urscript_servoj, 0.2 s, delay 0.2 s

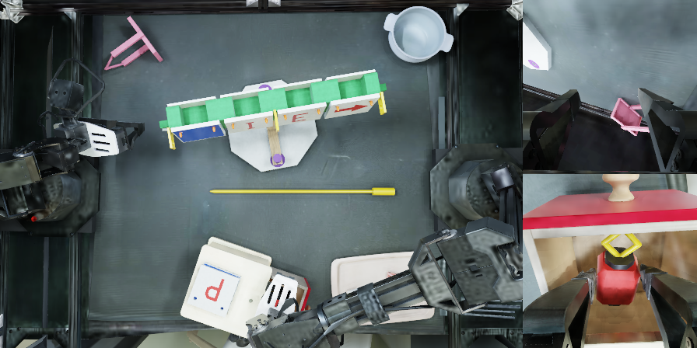R joints 26 35 -20 2 78 -134, -229 -25 69, -2 -9 -100, -94 33 -1, 37. L joints 19 -42 70 37 32 -94, 135 280 102, 46 -41 -78, 16 91 -38, 62. Camera 4 -9 862, 4 1 -100, 0 -100 -1
servoj([0.4543, 0.6040, -0.3497, 0.0423, 1.3617, -2.3331]) # right
rq_move(102) # right
servoj([0.3370, -0.7350, 1.2142, 0.6443, 0.5552, -1.6420]) # left
rq_move(0) # left

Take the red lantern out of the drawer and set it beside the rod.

servoj([0.4083, 0.7002, -0.5991, 0.1914, 1.6665, -2.3832]) # right
rq_move(255) # right
